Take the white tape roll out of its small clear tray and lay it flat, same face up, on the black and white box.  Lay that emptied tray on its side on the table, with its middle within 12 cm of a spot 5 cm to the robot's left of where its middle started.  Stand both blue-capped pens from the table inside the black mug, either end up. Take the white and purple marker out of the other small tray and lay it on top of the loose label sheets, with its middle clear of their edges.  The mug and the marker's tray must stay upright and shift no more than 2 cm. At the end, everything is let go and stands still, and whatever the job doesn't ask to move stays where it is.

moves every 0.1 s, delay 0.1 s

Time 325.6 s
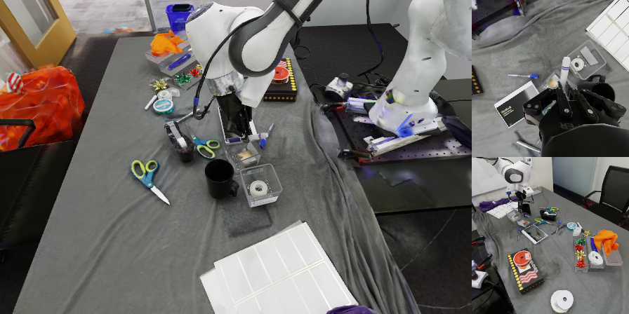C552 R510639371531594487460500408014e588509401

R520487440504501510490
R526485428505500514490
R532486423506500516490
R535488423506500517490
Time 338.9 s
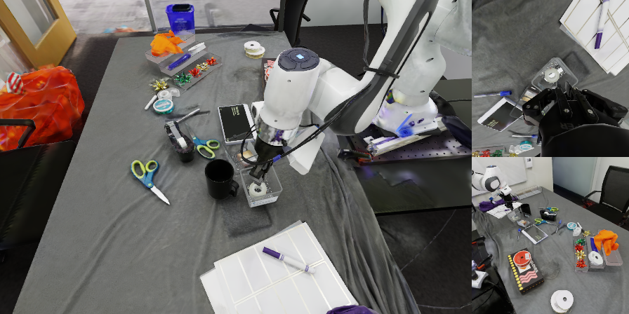C552 R518648341488599493451488414020e597505390

R494532502498500503505
R495530502
R494525501
R493520500
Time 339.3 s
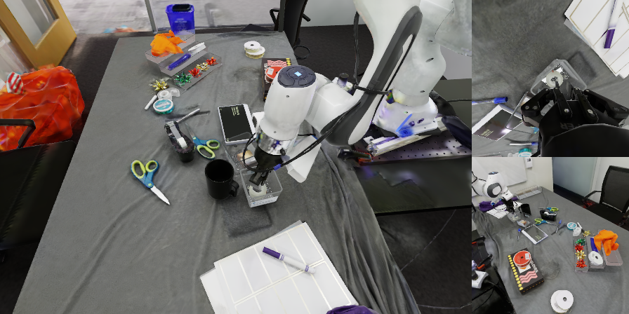C552 R518656342487599492451486414026e593509387

R492514499
R491509499
R491505498
R491502499
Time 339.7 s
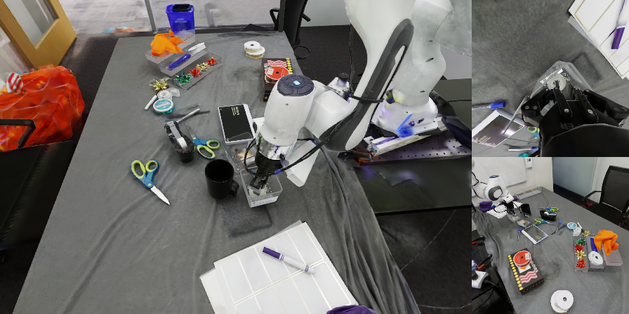C552 R519661342487599492451486414026e590512386

R491501499
R492501499
R492501499
R493501499
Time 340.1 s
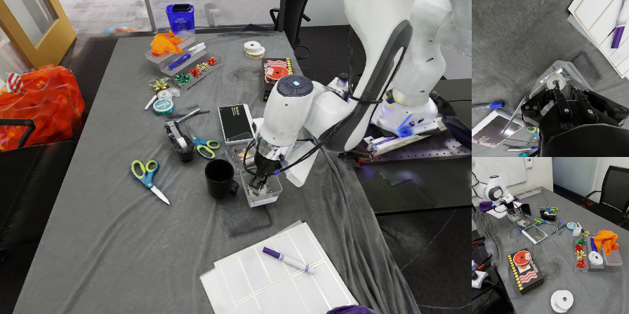C552 R518661342486599492451486414026e590512385

R496501500
R498501500
hold
hold
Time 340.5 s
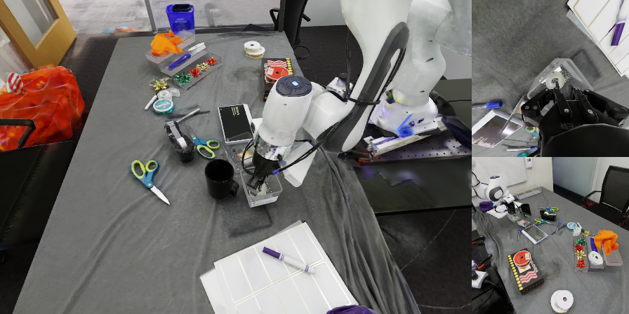C552 R516662342485598491451484414026e589513385

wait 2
R500500499
R500501499
R500504498
R501506498
R501509498
R501510498
R500510498
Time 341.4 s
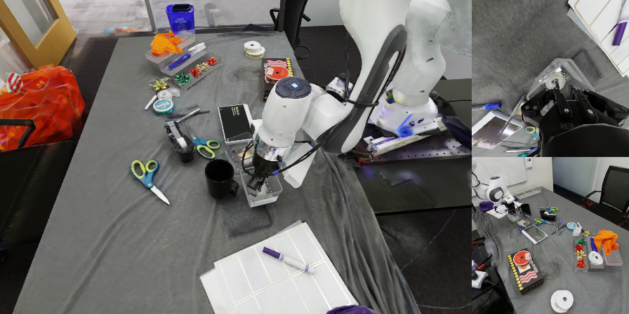C552 R516663342485598491451484414026e588514385

R500510498
R500508498
R500506498
R500504498
